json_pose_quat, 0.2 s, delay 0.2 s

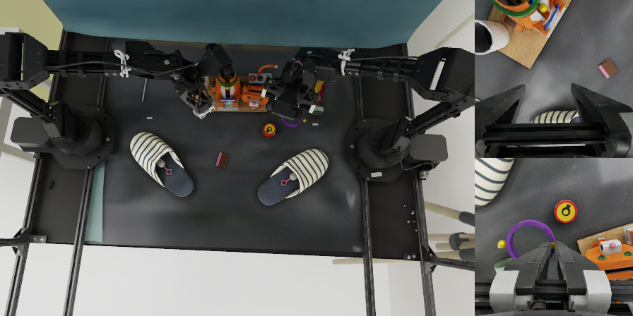R 80 -155 107, -25 7 -97, 30 95 -1, 4. L 83 91 160, 9 -12 -99, -82 -58 -1, 59. Camera -269 -23 943, 23 0 -97, 4 -100 1
{"right": {"position": [0.080, -0.155, 0.107], "rotation": [0.130, -0.152, -0.980, -0.014], "gripper": 0.004}, "left": {"position": [0.083, 0.091, 0.160], "rotation": [0.033, 0.886, -0.458, 0.071], "gripper": 0.059}}

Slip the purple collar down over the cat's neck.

{"right": {"position": [0.100, -0.130, 0.128], "rotation": [0.128, -0.239, -0.962, -0.032], "gripper": 0.000}, "left": {"position": [0.033, 0.123, 0.140], "rotation": [0.048, 0.907, -0.404, 0.108], "gripper": 0.060}}
